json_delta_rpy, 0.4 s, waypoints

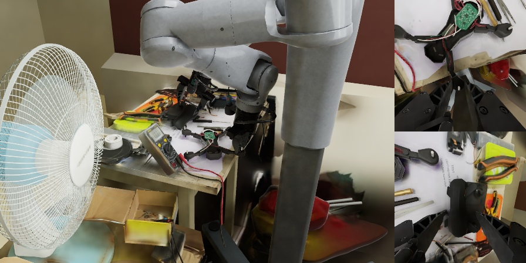R 410 -184 57, 42 2 -91, 91 -7 41, 62. L 167 -17 31, 13 -5 -99, -35 -94 0, 24. Camera -40 890 603, 31 -82 -48, -93 -36 0

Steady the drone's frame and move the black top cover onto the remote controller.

{"right": {"position": {"x": -7.0, "y": 3.8, "z": -4.7}, "rotation": {"roll": -1.6, "pitch": -2.7, "yaw": -0.5}, "grip": 0.73}, "left": {"position": {"x": -0.3, "y": 0.5, "z": -0.6}, "rotation": {"roll": 0.1, "pitch": -0.3, "yaw": -0.2}, "grip": 0.19}}
